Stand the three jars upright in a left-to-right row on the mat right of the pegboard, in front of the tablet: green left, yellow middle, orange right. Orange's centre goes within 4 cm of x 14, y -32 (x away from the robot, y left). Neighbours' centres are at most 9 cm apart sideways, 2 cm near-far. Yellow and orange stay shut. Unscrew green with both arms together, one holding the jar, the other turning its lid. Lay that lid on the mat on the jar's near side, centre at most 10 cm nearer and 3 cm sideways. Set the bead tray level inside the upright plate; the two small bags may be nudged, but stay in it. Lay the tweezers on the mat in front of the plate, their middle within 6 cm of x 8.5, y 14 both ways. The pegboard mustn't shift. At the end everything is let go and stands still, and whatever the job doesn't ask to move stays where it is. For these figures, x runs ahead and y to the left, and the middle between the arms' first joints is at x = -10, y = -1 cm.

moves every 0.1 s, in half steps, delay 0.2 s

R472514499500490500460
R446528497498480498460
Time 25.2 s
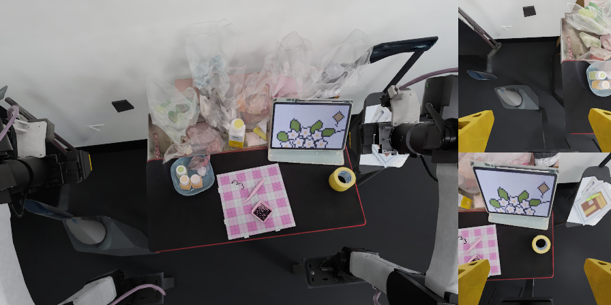C567 R583644322495588547600501507094 L404645306493589546599501513094

R442526497500480498477
R438518492504480497495
R435516492506480497500
R427522489504476499500
R451514492502484498500
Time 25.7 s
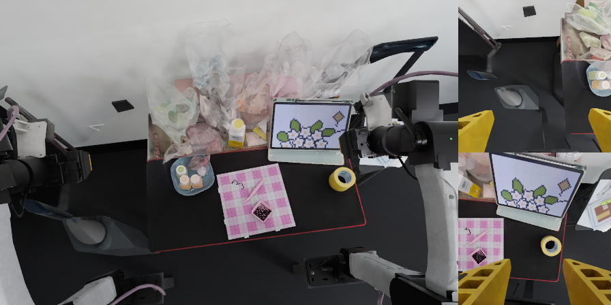C567 R570651323489590542597501524051 L404645306493589546599501513094

R451516492502484498500
R442518495504482499500
R428526493502478498500
R448516494502486498500
R448518496502486498500
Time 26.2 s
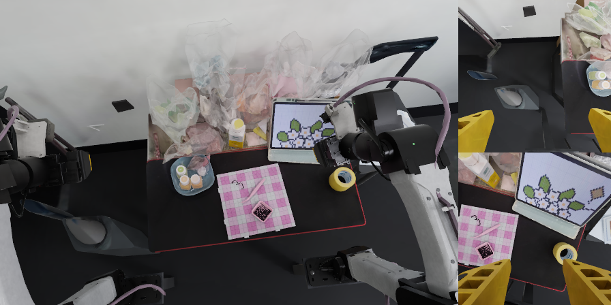C567 R556658322483591539591499541051 L404645306493589545599501513094

R442526499502482498500
R428536497500476498500
R448530500498484498500
R448530500498484498500
R439530501499480496500
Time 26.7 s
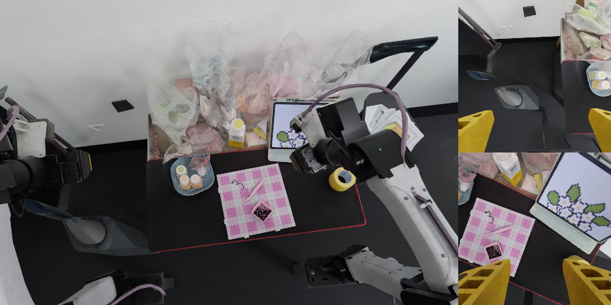C567 R543663321478591536583498555051 L404645306493589545599501513094

R426536497499476496500
R446530497499482496500
R448530498499480496500
R439530501500478496500
R424538499500472496500
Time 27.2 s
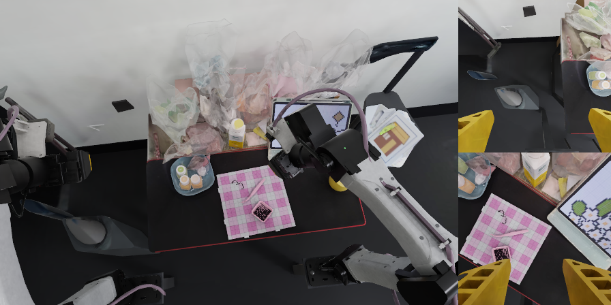C567 R531669320475591532575498566051 L404645306493589545599501513094

R444530497499478496500
R444528497499478496500
R436528498500474498500
R420532498502468498500
R437518500502476500500
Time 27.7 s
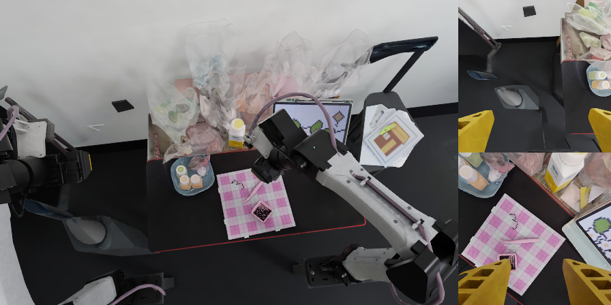C567 R520677320473593526565497576051 L404645306493589545599501513094

R433512502502476502500
R423508505503472504500
R405512504503468504500
R425506503503474504500
R425506505503474506500
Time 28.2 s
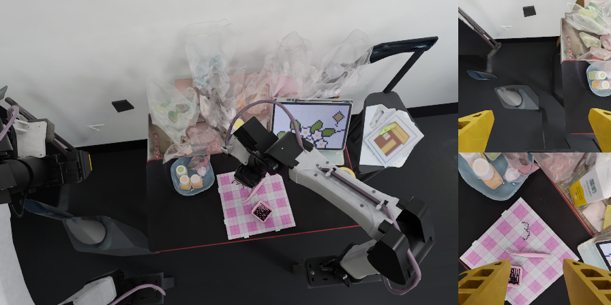C567 R506686319473595519550497587051 L404645306493589545599501513094

R419504506503472506500
R403512504503466506500
R423508501501472506500
R423508501501472506500
R417504504503472506500
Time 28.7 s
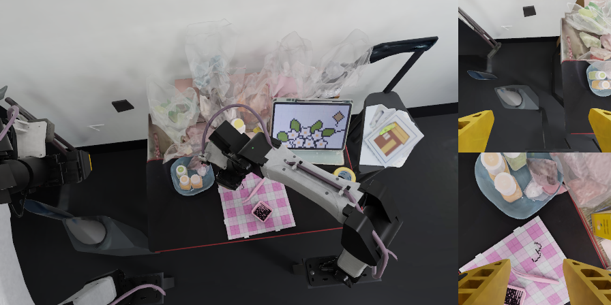C567 R493693318472595513535497594051 L404645306493589545599501513094

R411506501501470506500
R424510497501474504500
R436504496501482504500
R444498499501488506500
R450494500501492506500
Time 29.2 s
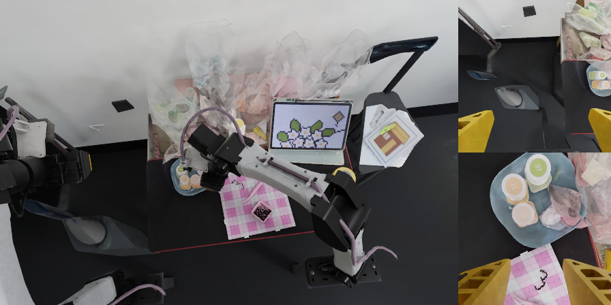C567 R482698318471595509522497597051 L404645306493589545599501513094

R456494499499496506500
R462494499499496506500
R464494500
R464492500
R464492498
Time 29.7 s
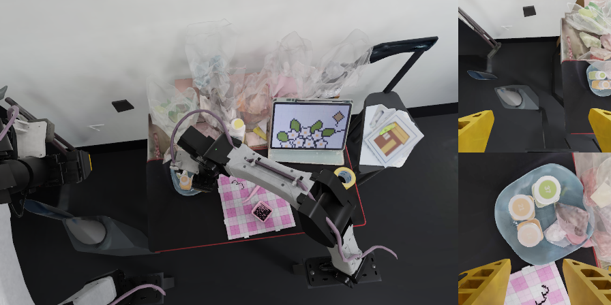C567 R476700318471595508519497598051 L404645306493589545599501513094

R464494498
R470492498
R476490499
R482490500
R482488498
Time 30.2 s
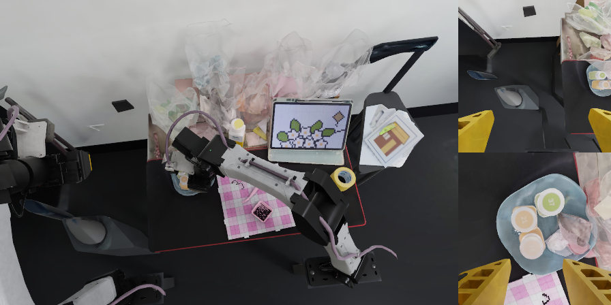C567 R472701318470595508517497598051 L404645306493589545599501513094

R482490498
R486492498
R490496499
R494498499
hold
